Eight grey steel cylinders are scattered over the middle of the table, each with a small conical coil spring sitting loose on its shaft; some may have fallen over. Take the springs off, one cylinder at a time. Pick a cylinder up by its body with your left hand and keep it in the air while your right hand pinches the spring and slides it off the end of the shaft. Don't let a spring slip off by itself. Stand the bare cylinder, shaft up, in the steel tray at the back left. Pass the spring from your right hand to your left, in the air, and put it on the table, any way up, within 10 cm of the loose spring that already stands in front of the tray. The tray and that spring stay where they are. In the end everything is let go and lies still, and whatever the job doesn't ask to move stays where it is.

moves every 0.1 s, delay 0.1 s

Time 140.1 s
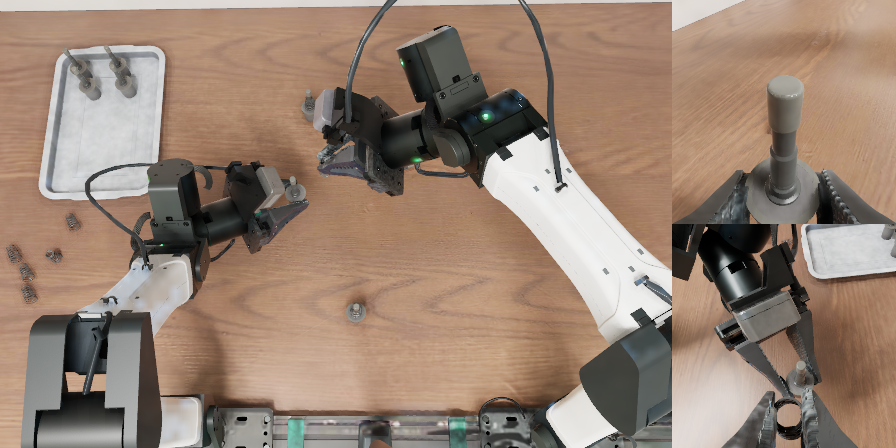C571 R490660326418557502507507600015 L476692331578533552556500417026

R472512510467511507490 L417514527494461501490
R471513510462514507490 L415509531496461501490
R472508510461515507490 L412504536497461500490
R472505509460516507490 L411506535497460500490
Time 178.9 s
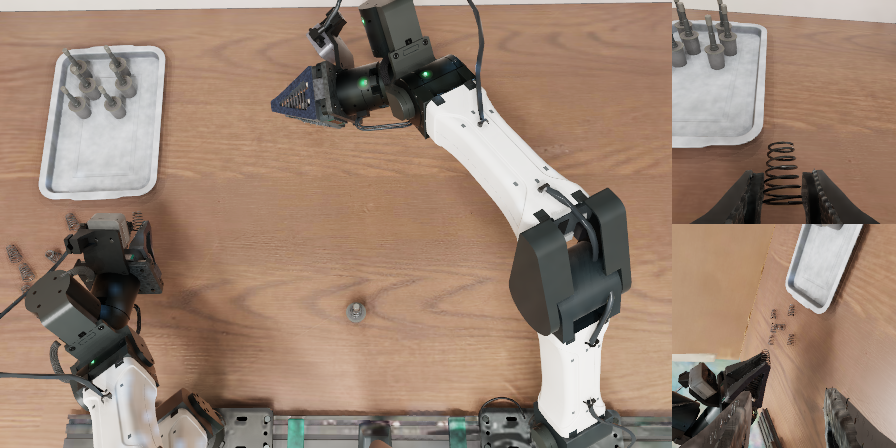C571 R478669348410543501541585534037 L421693315498539592600494504017

R573501469532497489500 L447533446488467502490
R575499471534496489500 L450539447486468499490
R574499470534496489500 L456537468484476499490
R572502468534495489500 L460535488483484499490
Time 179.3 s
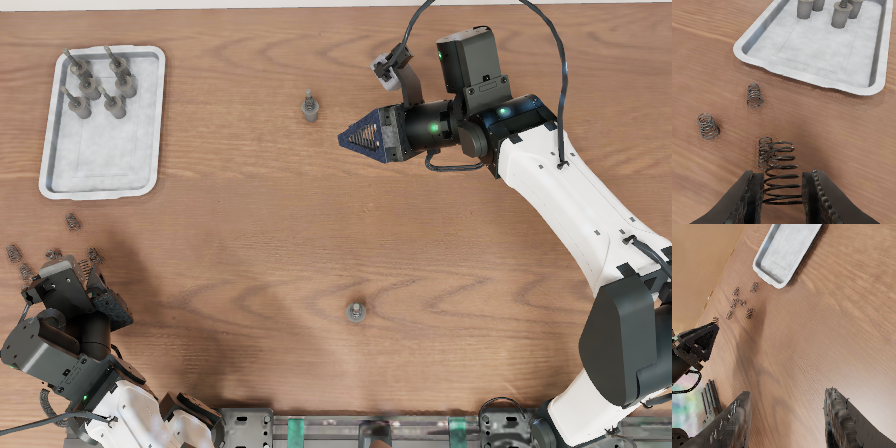C571 R501670338414550512548568556037 L402701300466548581591497541017

R569501465532493491500 L470537504482490495490
R565498462532491493500 L475535513483493494490
R564498463533491493500 L483531513485496494490
R562498463533491493500 L487528509487497495490
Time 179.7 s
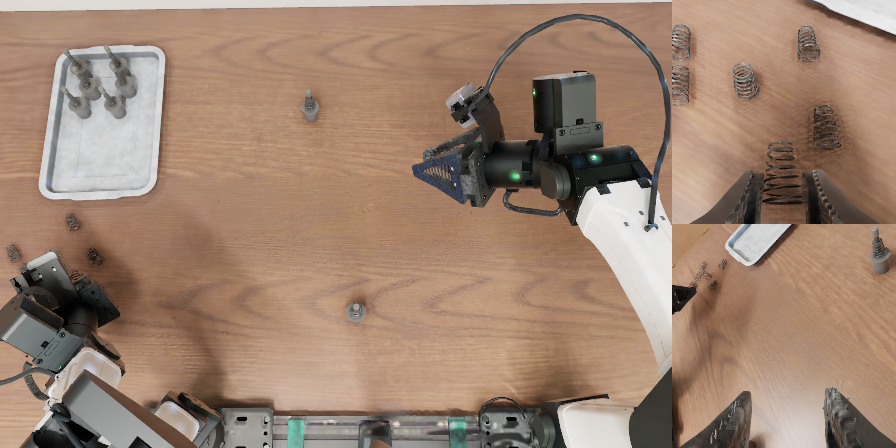C571 R526670329419553525552545573037 L394715302464567566587498549017

R557499466532492493500 L491515503492497498490
R552499470532492493500 L497508499496498499490
R540496474532491494500 L500503497
R531491478534490495500 L501503497
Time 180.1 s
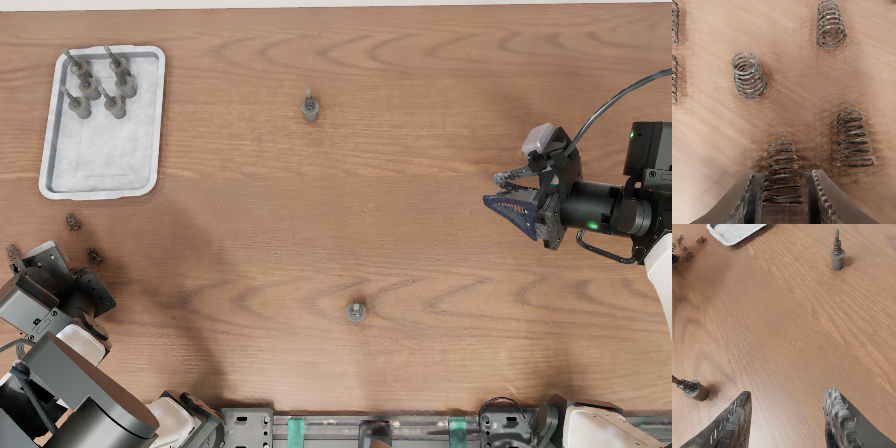C571 R547670320423551538553519582037 L391719304465572559586500551017

R513498489520491494500 L501502498
R500507500505494494500 L502502498
R495508502498497496500 L501502498
R498506501497499498500 L502502498
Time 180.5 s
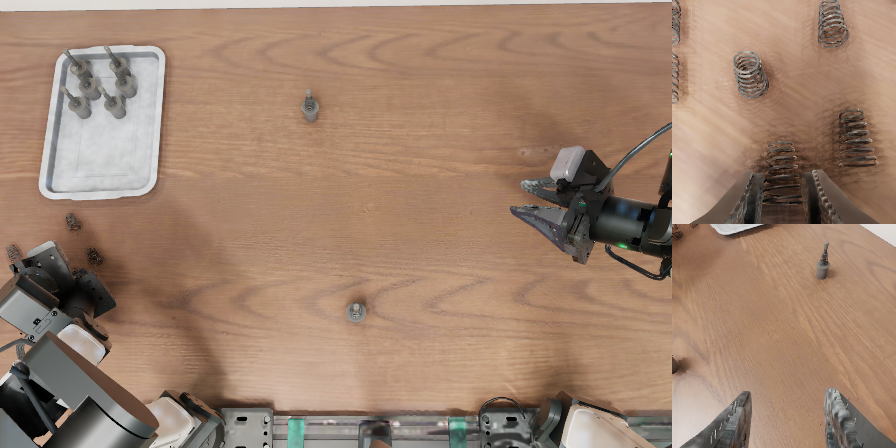C571 R553670318423549542548501588037 L390719304465573559586500551017

L501502498
L502502498
L502502498
L502502498
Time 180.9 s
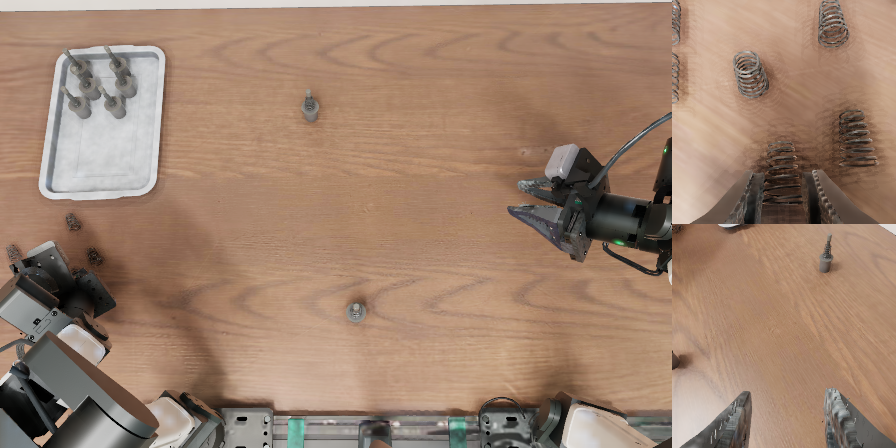C571 R553671318424550541548502588037 L390719304465573559586500551017

L502502498
L502502498
L502502498
L502502498
L502502498
L502502498
L501502498
L500500500500500500515
L499499501501500501515
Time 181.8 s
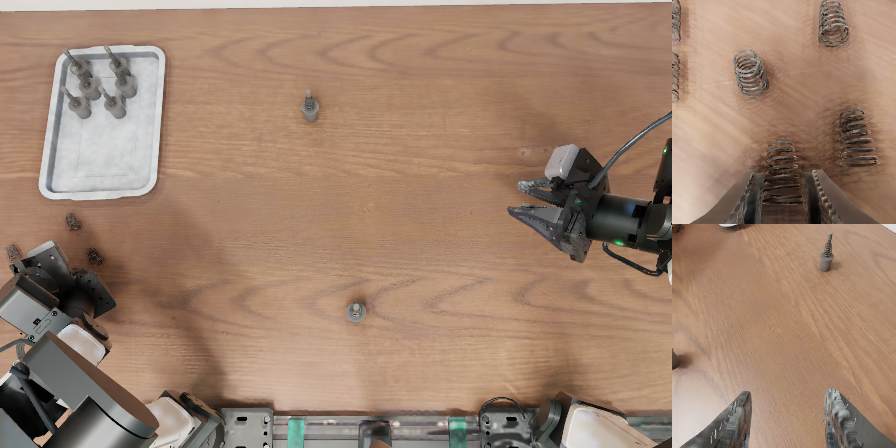C571 R553671318424550540548503588037 L390719304465573559586500552019

L498499501501500501511
hold
L502481498504501501500
L504462496507502501500
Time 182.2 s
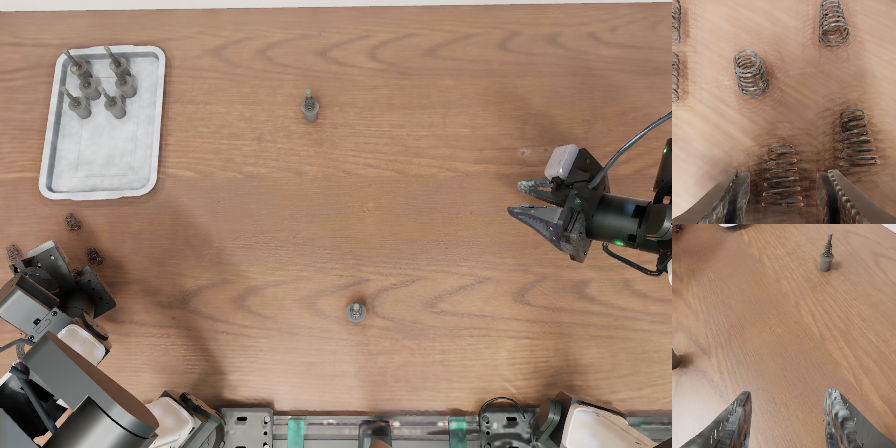C571 R553671318424550540548503588037 L391720303465573559586500552031

L526457505510508501500
L543460517512514501500
L556478529511518502506
L562495534509518502506
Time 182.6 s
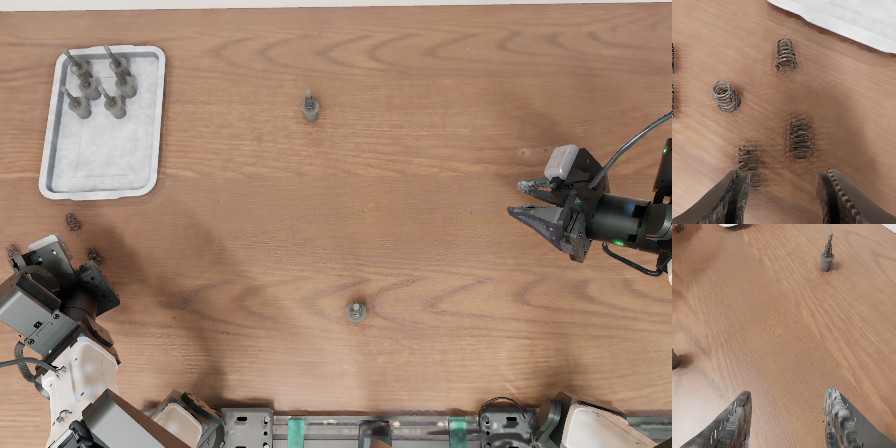C571 R553671318424550540548502588037 L399707306469568567590498544033

L565507536508519499506
L564511536507518498500
L563505542508518498505
L562498547510518498500
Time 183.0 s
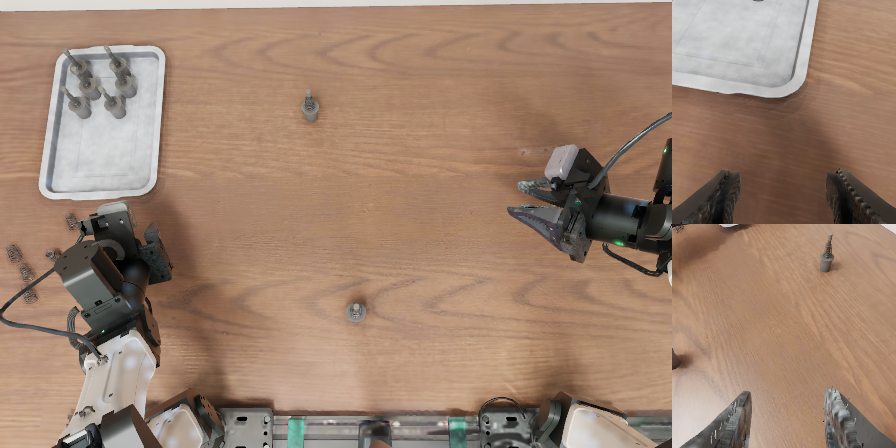C571 R553671318424550540548502588037 L422705322488557581598497517041

L562497546510518499505
L562499546509518499500
L567499546510523500505
L572499545510527500500
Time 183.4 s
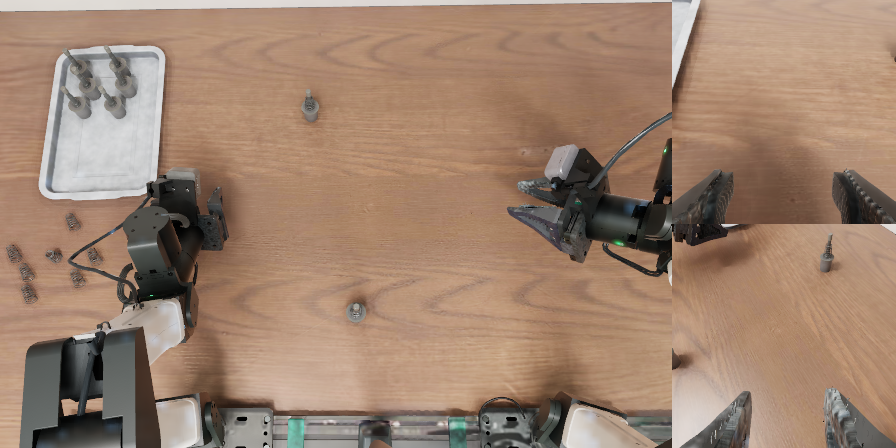C571 R553671318424550540548502588037 L445705338510547588600496491047

L573500544510527501505
L573499543511527501500
L564503543510522501500
L555506543508519501500
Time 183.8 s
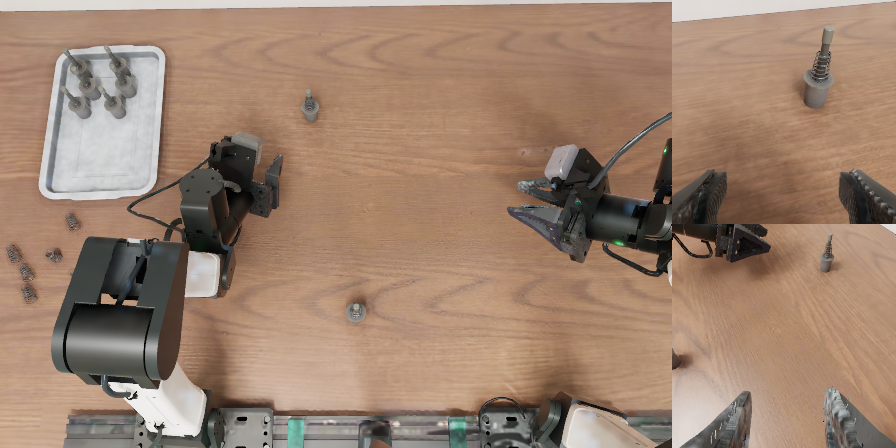C571 R553671318424550540548502588037 L468706354533537587594498465052

L534509539506510503500
L516508536505503505500
L505504522503499502500
L501502511501498498500
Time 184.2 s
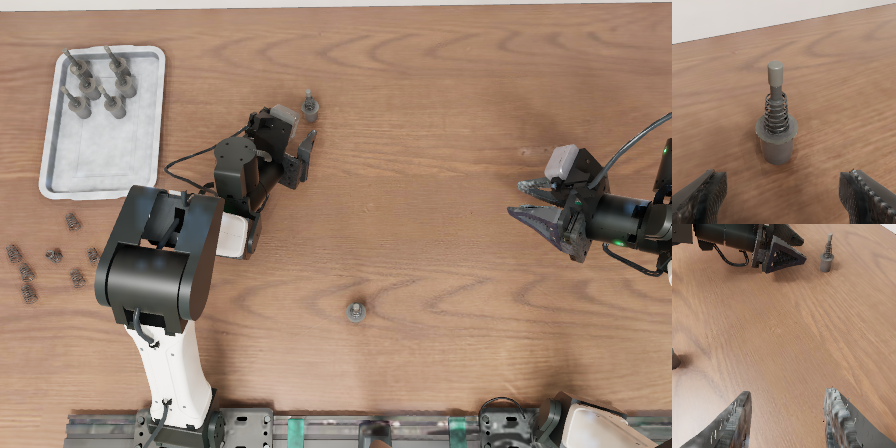C571 R553671318424550540548502588037 L479709367542533585590501455052

L499502503
L500501503
L500500503
L500499503
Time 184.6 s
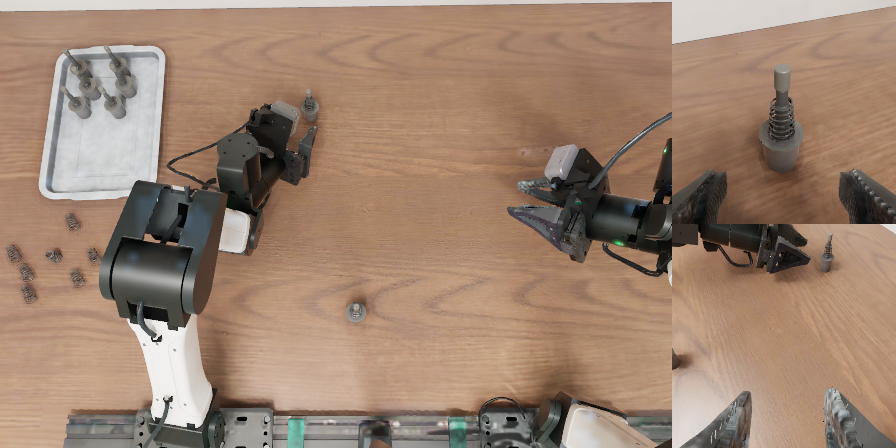C571 R553671318424550540548502588037 L479710368541533585590500457052

L500500502
L500500502
L500499502
L500500502
L500500502
L500500502
L500500502
L500500502
L500500502
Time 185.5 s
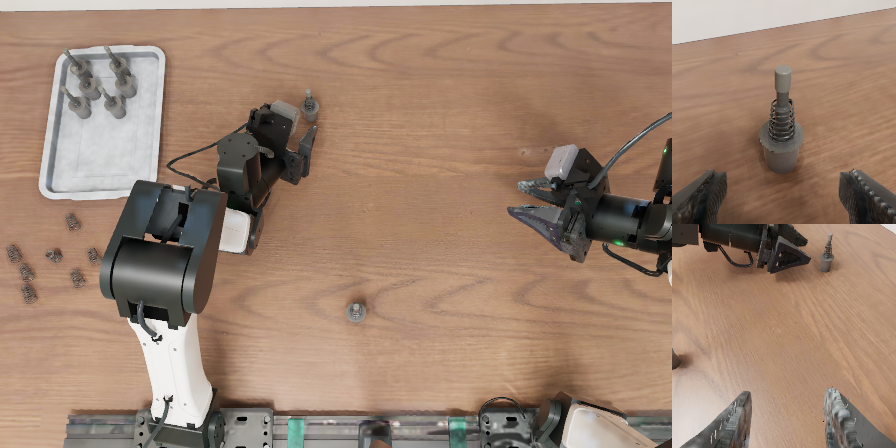C571 R553671318424550540548502588037 L479710368541533585590499457052

L500499502
L500498502
L500499501
hold
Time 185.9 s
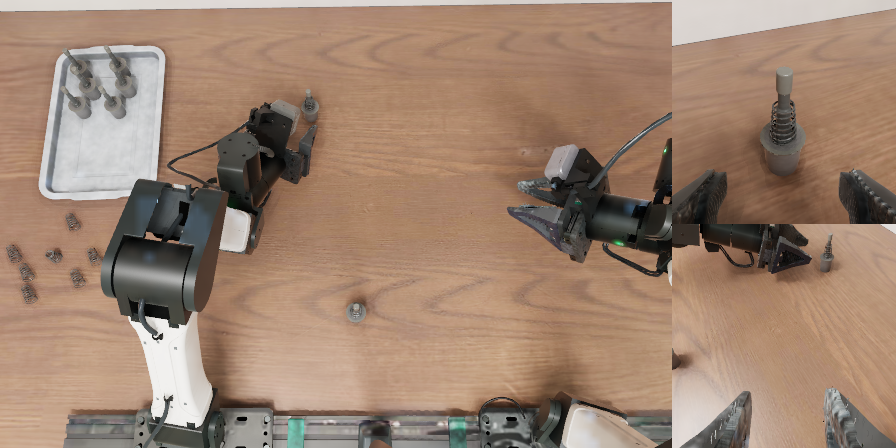C571 R553671318424550540548502588037 L479710369541533585590500457052

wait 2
L504505510500500501500
L508510520
L511514524
L511517521
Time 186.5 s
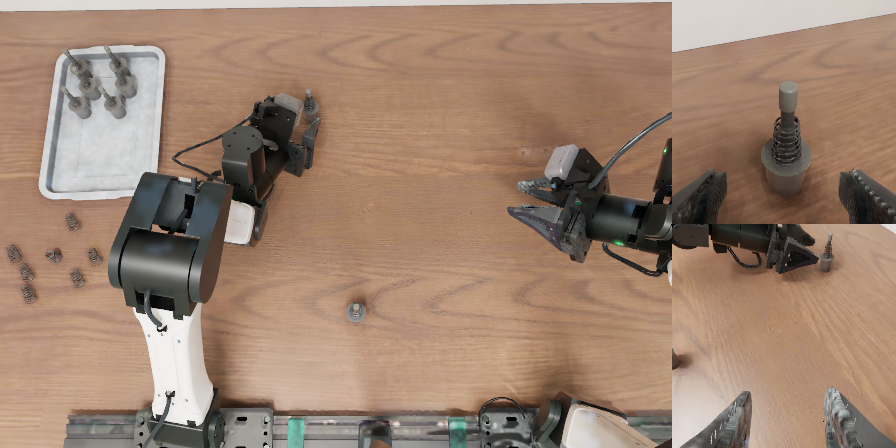C571 R553671318424550540548502588037 L481711373541531586590500457052

L509517517
L508516516497499501500
L505511510497499500483
L503506504498499500483
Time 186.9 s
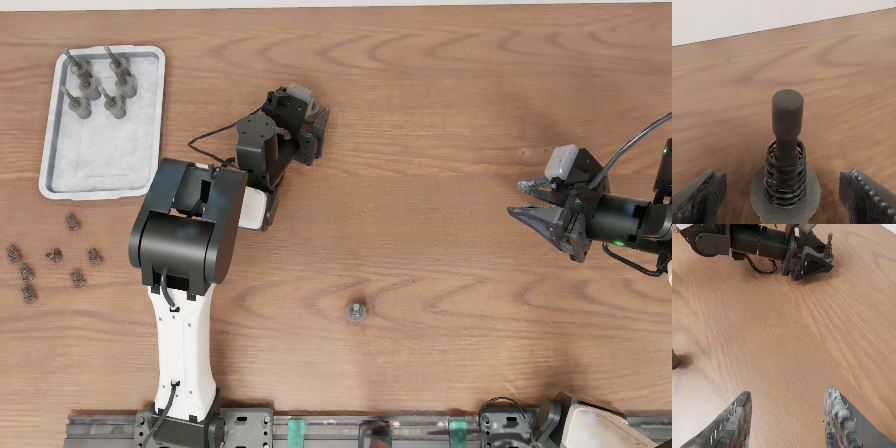C571 R553671318424550540548502588037 L484716380541532585590501457048

R482501504500494498500 L501504500499499500460
R465502507500489497500 L500504499499500500464
R444503511500483496500 L500504499499500500475
R434505515498480495500 L500504499499500500475
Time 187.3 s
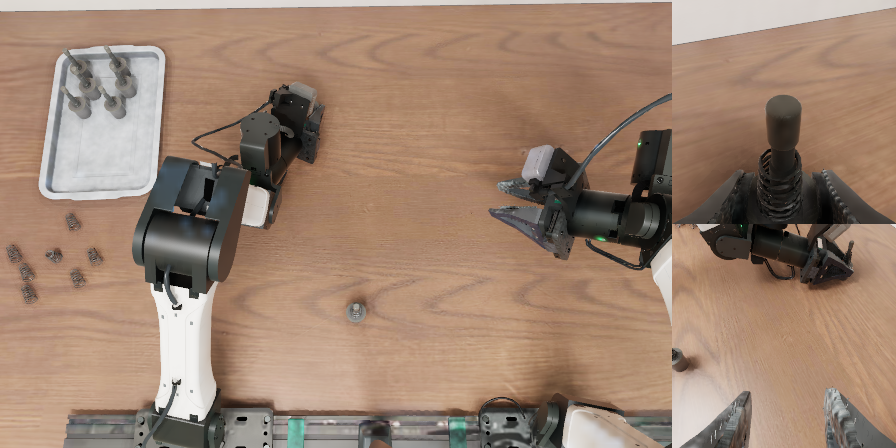C571 R544671318421551533538500592037 L485716381541532586590500457026

R429507516496480494500 L504479494501504498475
R430508517496481494500 L508454488504507497490
R435510516498486495500 L504442467505515499490
R439511515499490496500 L502431449508523500490
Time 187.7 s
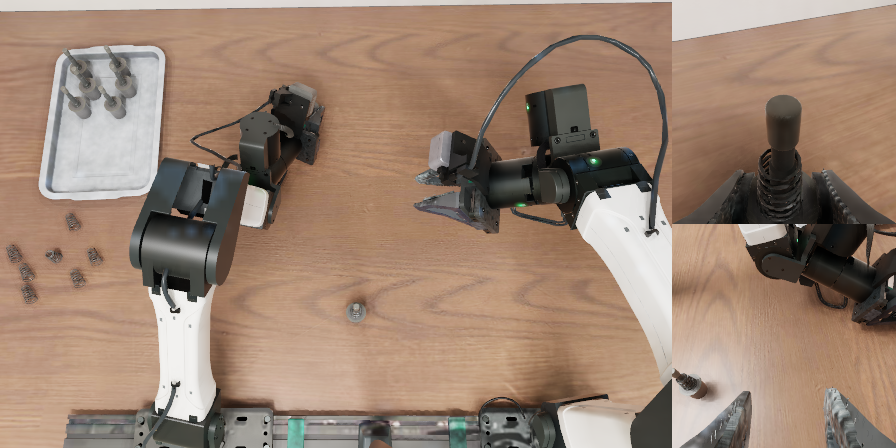C571 R519672321417556509512501599037 L486714378542534584589499455026

R453511511498497497500 L507437431508531500490
R465509509497501498500 L509451420506536501490
R483507508497503498500 L516462412504540501490
R493505508498503498500 L519463408505542500490
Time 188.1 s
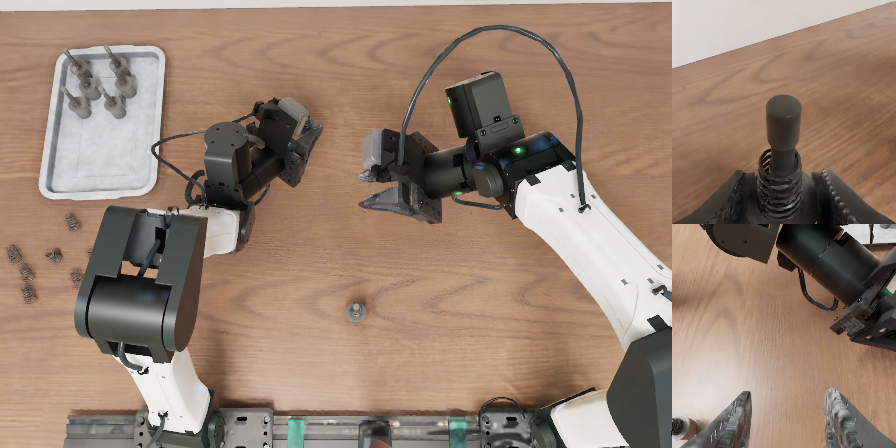C571 R503675322418557502503501600036 L486699359562533571575499434026

R498504509499503499500 L519460412507541498490
R498503509 L517460416508540497490
R498503508 L515449430517537496490
R498503507 L513438442525535494490
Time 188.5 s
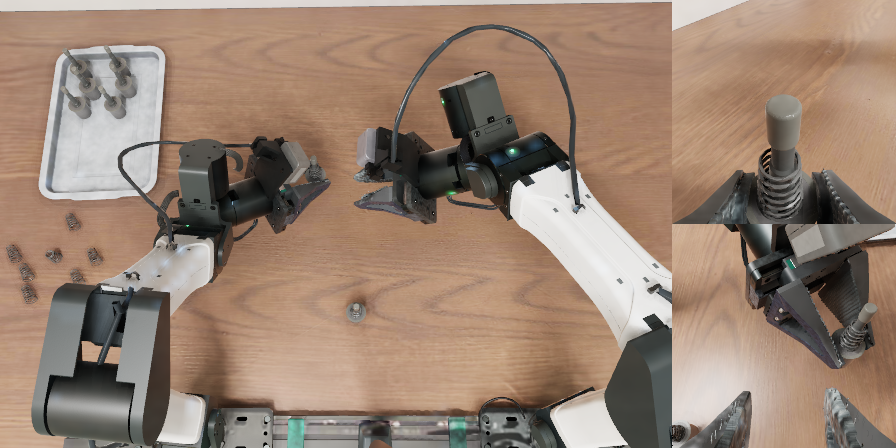C571 R502675322418558503506503600036 L491691334583535543547495412026

R498503507 L509470467514519496490
R498503507 L506505489499505500490
R499503506 L502515498494499502490
R499501504 L501512498494499501490
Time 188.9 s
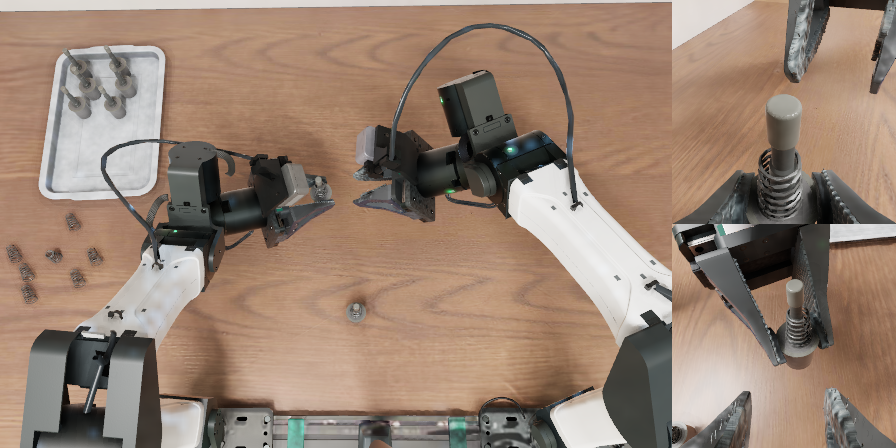C571 R502676323419558503506503600036 L493685326590530532533502406026

R499500503 L500502496
R500499502 L501499495
L501499495
L501499495
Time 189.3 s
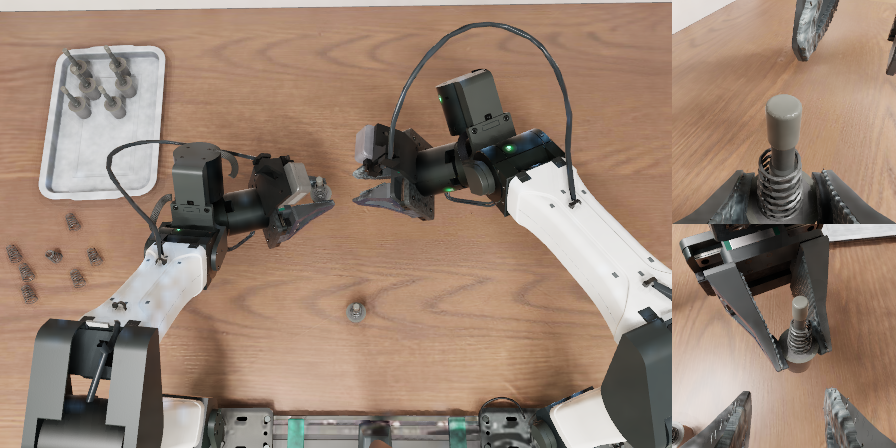C571 R502676324419558504506503600036 L493687326589533533534500406026

L501499495
L501498495
L502498495
L502498495
L501498495
L501498495
L501498495
R490504503 L501497496500502499490
R480507505501500499500 L501497496
R474510504 L501496497
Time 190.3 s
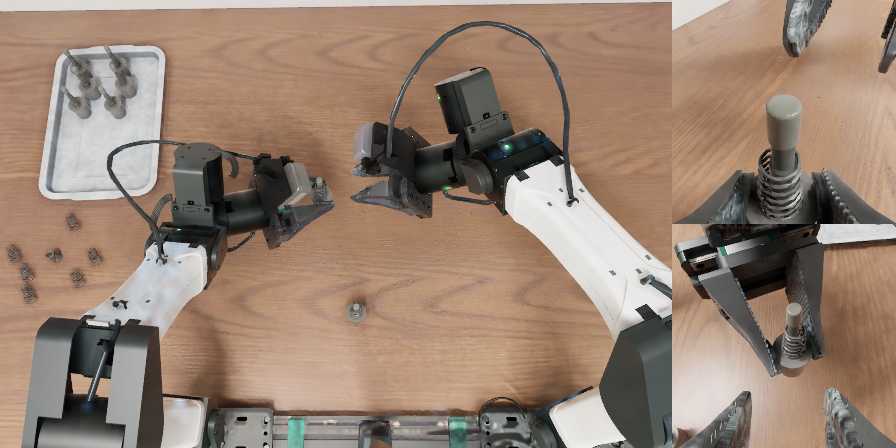C571 R500676325418558504506501600036 L493687326589533532535499406026

R474511503498501498500 L501496497
R477509503498502498500 L501496497
R478507502498502499500 L501496498
R486505500 L501496498
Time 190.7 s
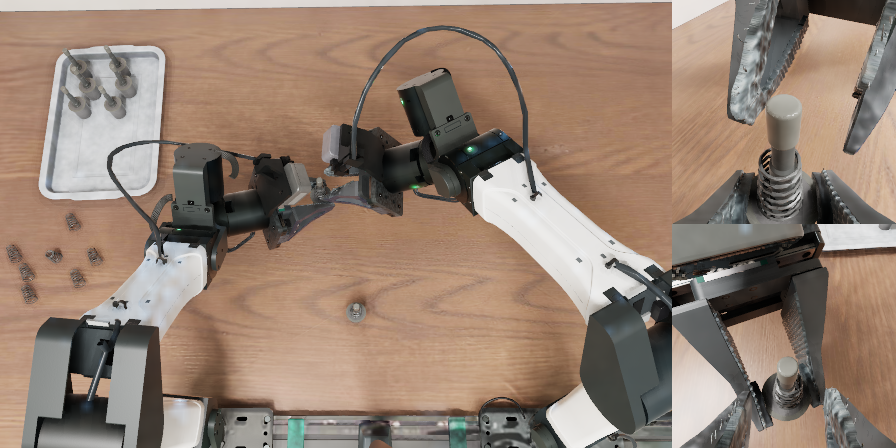C571 R490680326419559504504500600036 L493687326589533532535499406026

R494503500 L501496497
L501496497
L501496498
L501496497
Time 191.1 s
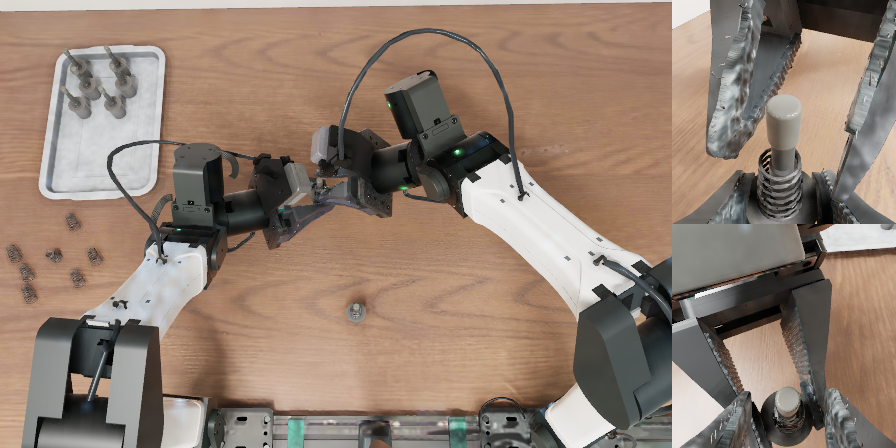C571 R489680326419559504505501600036 L493687326589533532535499406026

L501496497
L501496497
L501496498
L501496497
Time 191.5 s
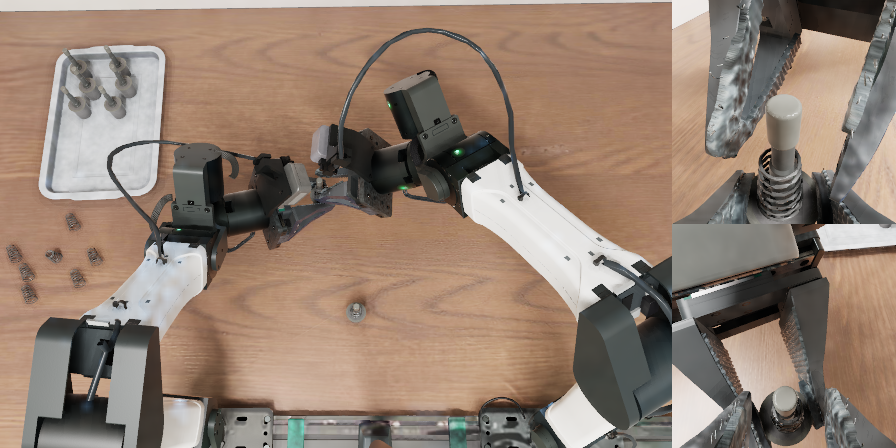C571 R489680326419559504506502600036 L493687326589533532535499406026

L501496498
L501496498
L501496498
L501496498
R500500499500500500487 L500498499501501499490
R500500500500500500487 L500500500500500500490
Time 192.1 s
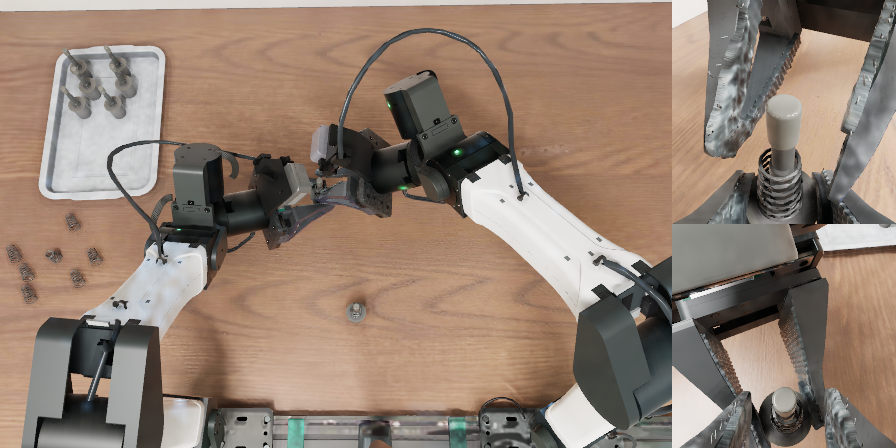C571 R489680326419559504506502600033 L493687326589533532534498406026

R501500500500500500478 L500500501
R501499500500500500484
R501499501500500500493
R501499501500500500494
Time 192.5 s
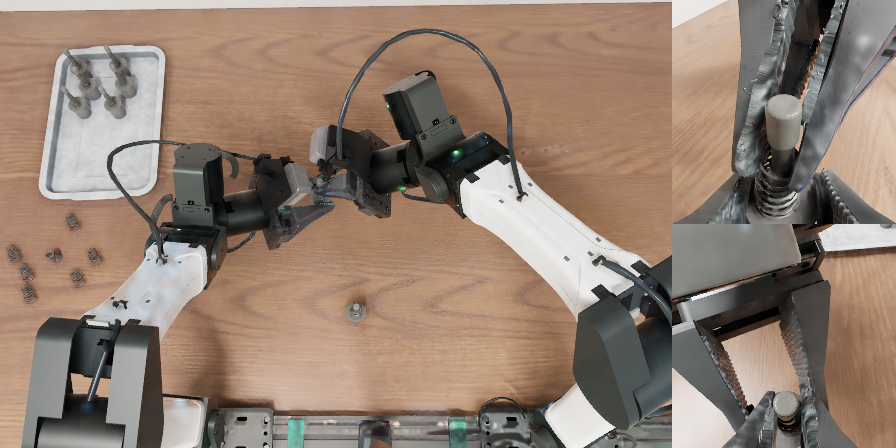C571 R489680326419559504506502600014 L493687326589533532534498406026

R502487499501500501494 L499500501
R504475497502500501494 L499501502501500500490
R503467497 L499506500500500500490
R503461498504500502490 L499511498499500500490
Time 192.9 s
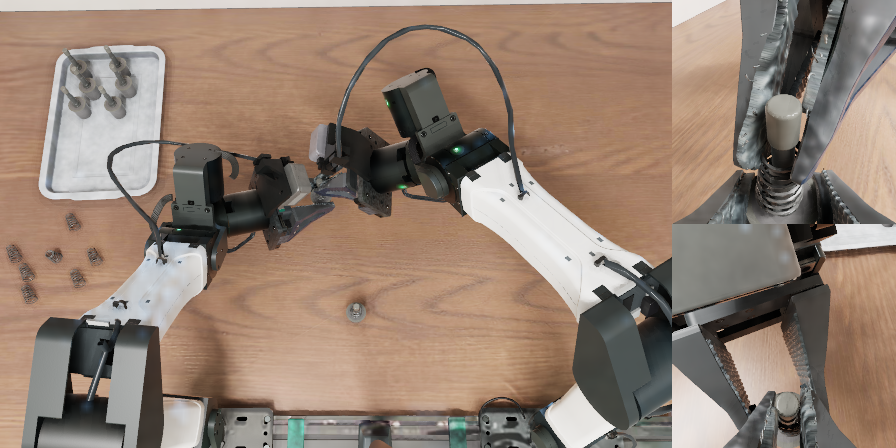C571 R489679326420560503506503600014 L493688326589533532534498406026

R503456498505500503490 L500511497
R503453497505500503490 L499511496
R503452496504500503490 L499513495
R503454496504500503490 L499514495
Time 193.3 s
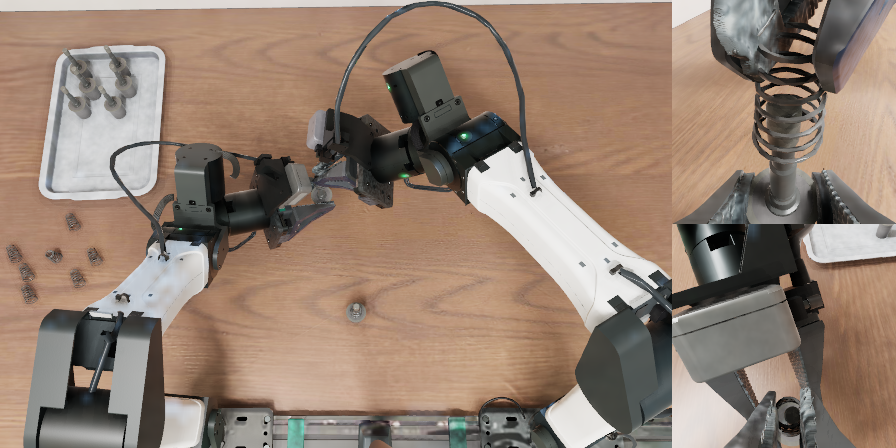C571 R489669326420560503506503600014 L493689326589533532534499406026

R509458498504498504490 L480508502498491500490
R516459499504497506490 L461503509497483500490
R503477501495499507490 L439501515498474500490
R489495503486503507490 L427498519500469500490
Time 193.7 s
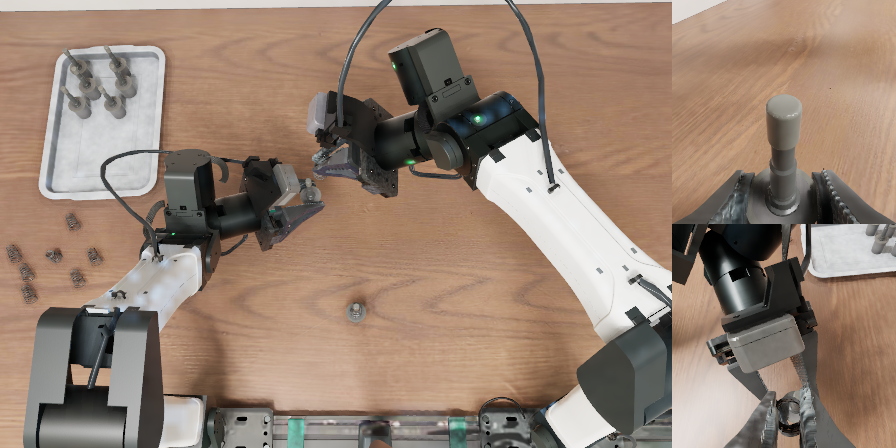C571 R490661326419559503506503600014 L486691328586533539542497410026

R478506505474507507490 L422500519500467500490
R475515509465512506490 L421503518499467500490
R474513509462514506490 L421509518497466500490
R475507509461515507490 L420513518495466499490
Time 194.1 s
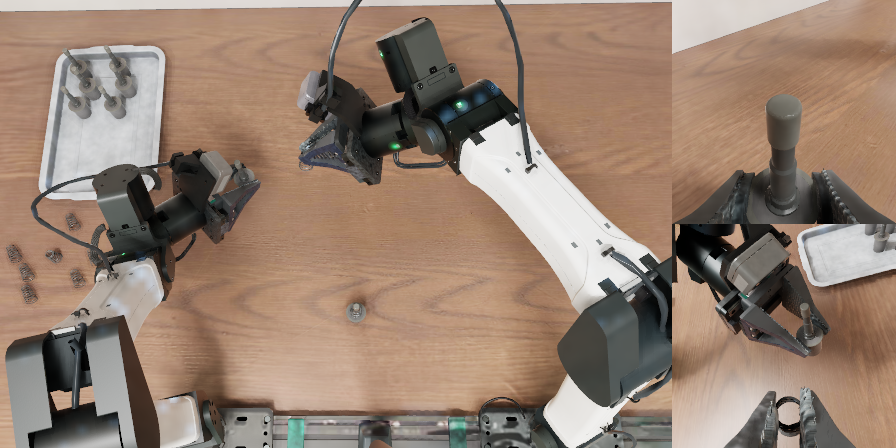C571 R484664330416555498514524596014 L461690336568532567571499429026

R475504509460516507490 L417510522497465499490
R475505509458516507490 L413505527498465499490
R473508509457516506490 L412501527500464500490
R472510510457516506490 L410499527500464501490
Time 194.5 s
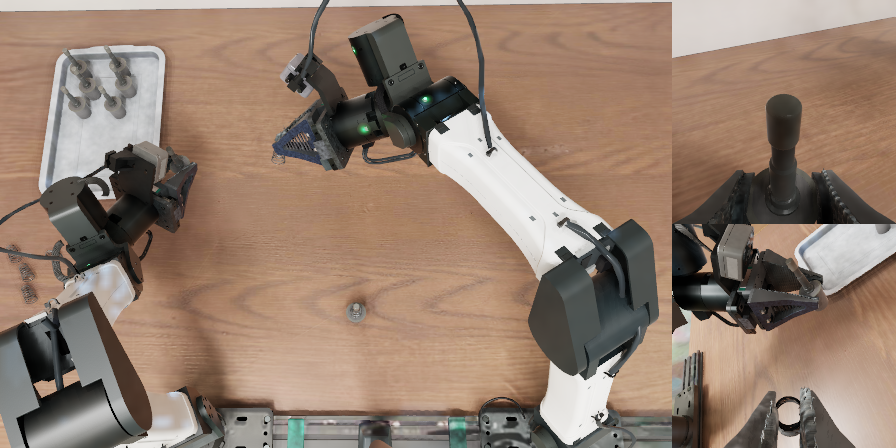C571 R473668336412547495527560575014 L432691345537532587592499461026

R467513512457516505490 L410504523499463500490
R464516514456516505490 L409506521499462499490
R461520520463516503490 L411507522500463499490
R461525525470516500490 L412508523500464499490
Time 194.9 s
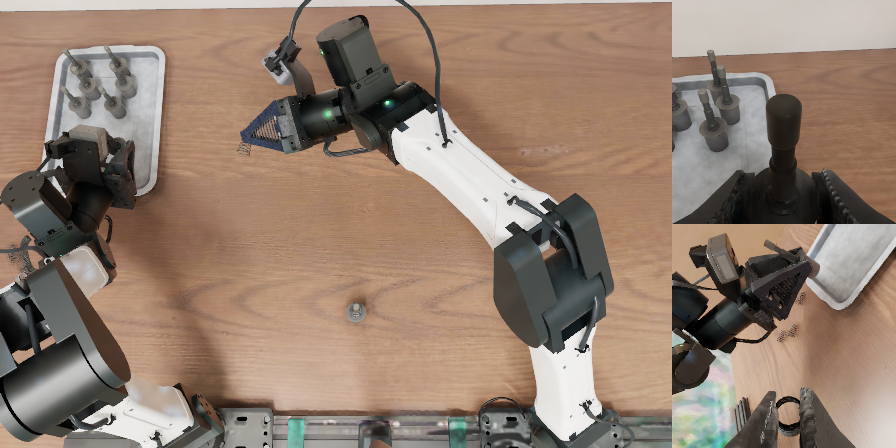C571 R460673343408539494532584544014 L406693353507532594600498494026

R467518523481512499490 L428513531500470501490
R474510521490508499490 L442517538500475502490
R487502514496505500490 L461523542501484502490
R496498509498503500490 L475527543501490502490
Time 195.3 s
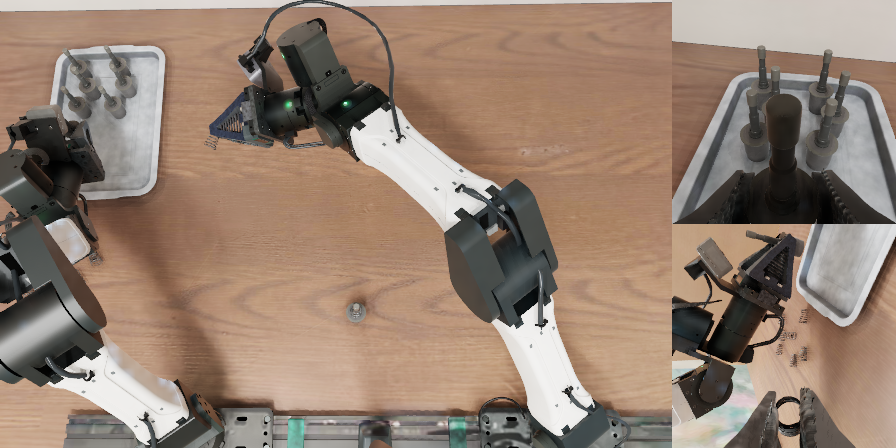C571 R450679348408538496536589528014 L389699363486533593599499515026

R501499505 L487530530499494501490
R502501504 L492531518498496500490
R503503503 L493517507500496501490
R503504503 L492505504501496501490
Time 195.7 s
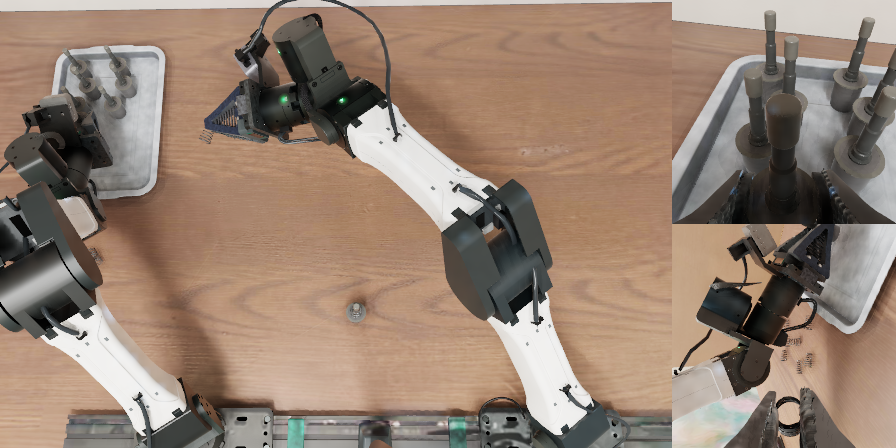C571 R449677349407537496535590526014 L387712372485536592599498517026

R503504503 L493496503502496502490
R503504503 L493494503502496502490
R503504503 L494495502502496502490
R503504503 L494495503502496502490
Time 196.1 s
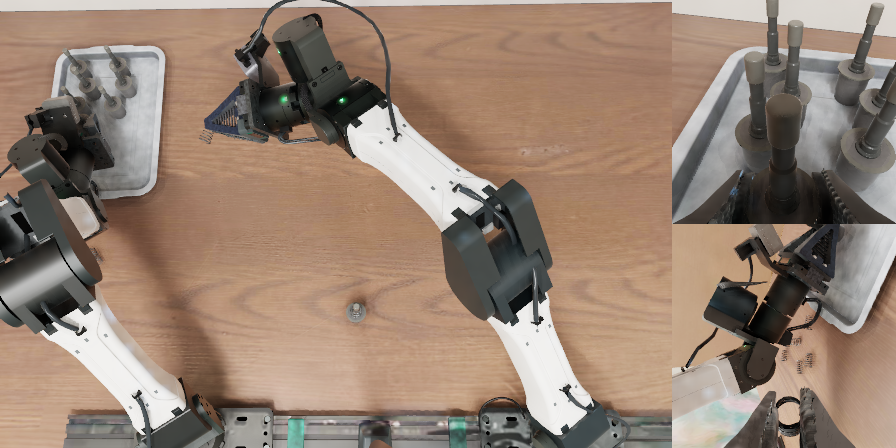C571 R449677349407537496535590526014 L386712373484536592598498517026

R503504503 L494495502502496502490
R502504503 L494496502502497501490
R502503503 L494496502502497501490
R501501502 L494496502502497501490
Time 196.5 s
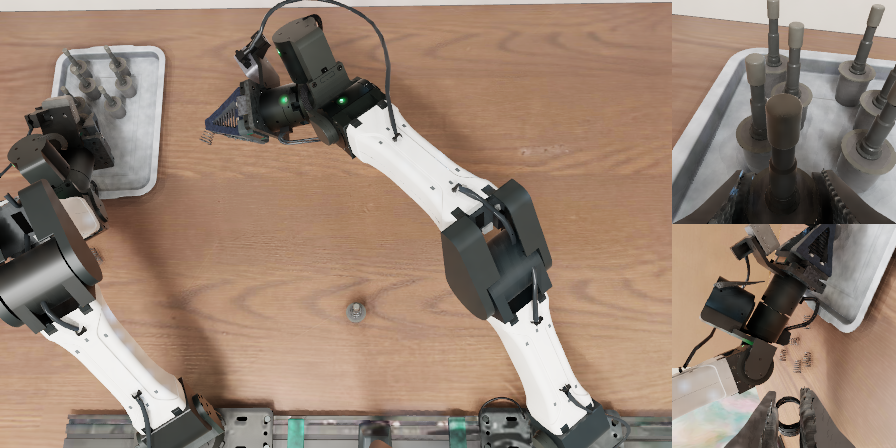C571 R450678349408538496536590526014 L386712373484536592598499518026

L493496502501496502490
L494496502501496502490
L494496502502496502490
L494496502502496502490
L494496502502497502490
L494497502501497501490
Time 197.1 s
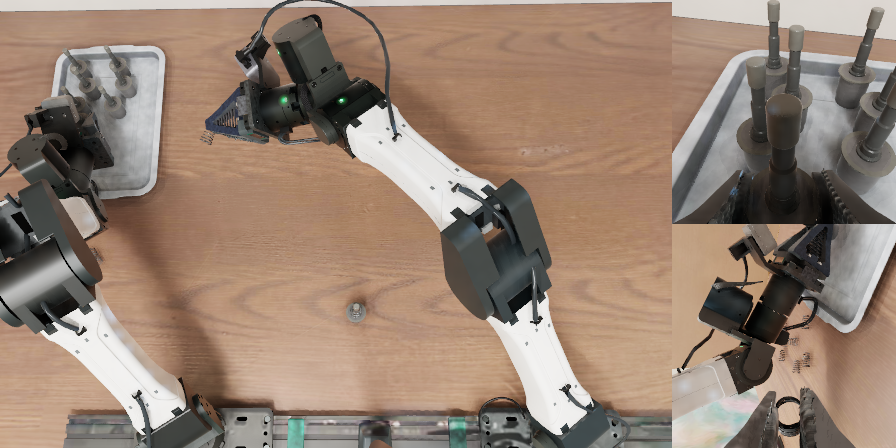C571 R450678349408538497536590526014 L386712373484536592598499518026

L495497502501497501490
L491503503502495502490
L489511504502493502490
L490511504501493502517
L492508502500494501517
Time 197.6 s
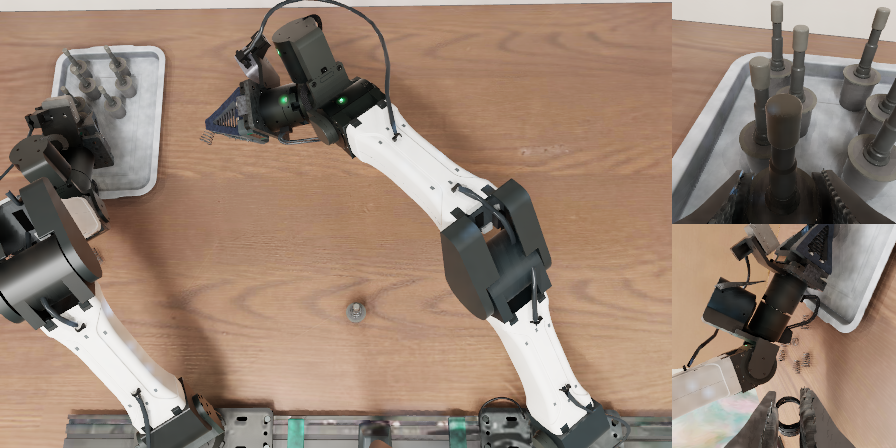C571 R450678349408538497536590525014 L385715373482535592598499519027

L495501501501497501514
L498502499500499500500
L499492488501498499500
L498479478503498499500
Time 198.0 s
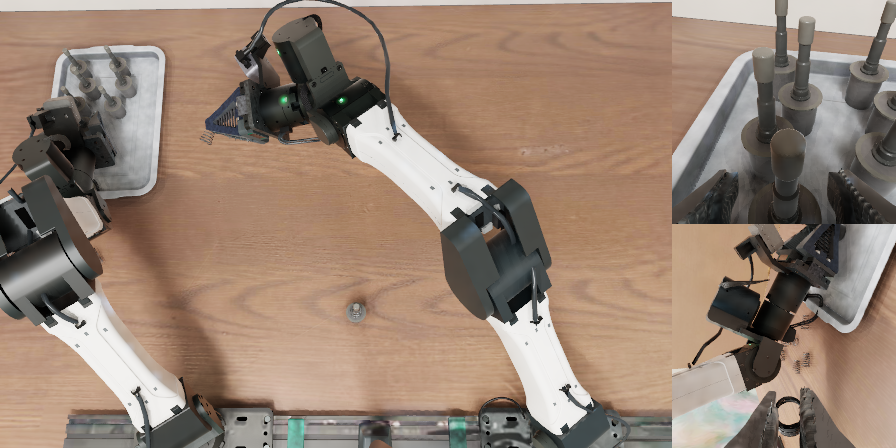C571 R450678349408538497536590526014 L385714374482534592598500519042

L511466467504502501500
L519450463506506504500
L534450458506511504500
L547460453503515502500
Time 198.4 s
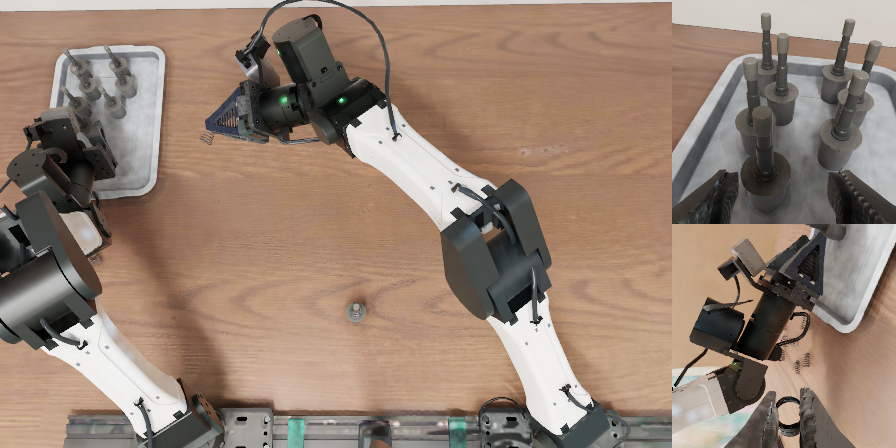C571 R450678349408538497536590526014 L390706365486532594599499515042

L556470450501519501500
L560474450501521501500
L567475453502524501500
L574478455501527501500
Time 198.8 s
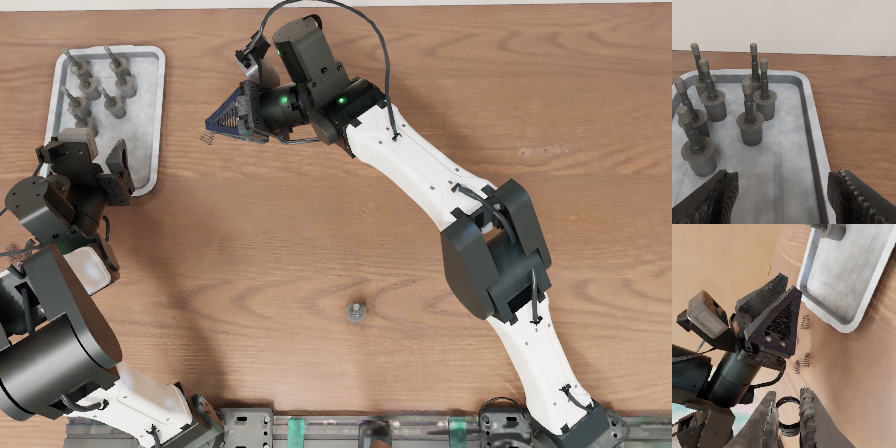C571 R450678349408538497536590526014 L411693348507530595600498493042

L575479455502528501500
L574479455503528502500
L569482461503526502500
L565485468503524502500
